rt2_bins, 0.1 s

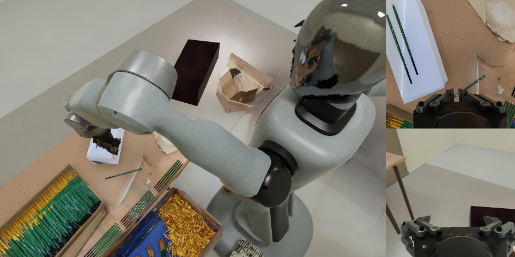R 304 -559 412, 71 40 -57, 50 -87 1, 101. L 459 365 325, 1 0 -100, -91 -42 -1, 11. Camera -23 452 1163, 36 -37 -86, -72 -69 0

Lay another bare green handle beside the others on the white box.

0 128 128 128 128 128 128 0 119 131 124 127 127 121 229
